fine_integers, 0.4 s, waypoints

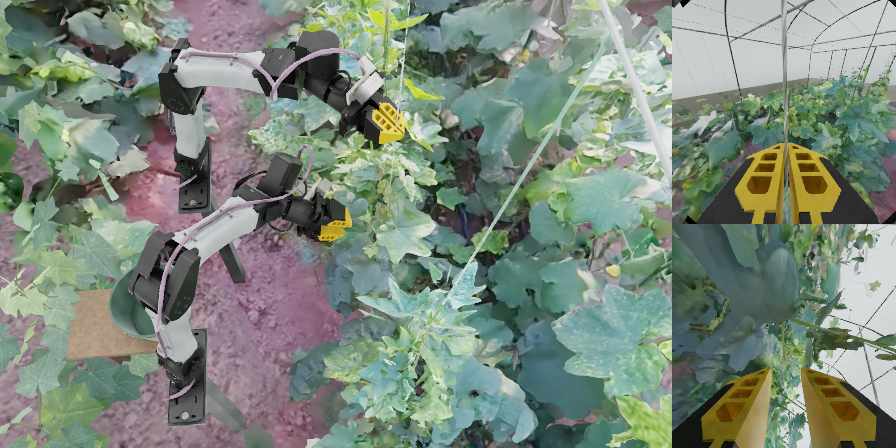R 367 -11 919, 87 -21 -45, 48 18 86, 29. L 462 9 1225, 71 -70 -2, -70 -71 1, 3. Camera 324 -575 2046, 2 45 -89, 100 -8 -2
36687,-1077,91864,14400,15271,6454,2899,46196,861,122462,17825,-7226,17444,270

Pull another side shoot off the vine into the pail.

37253,-1169,91209,14403,15111,6266,2984,46202,861,122464,17805,-7159,17486,0
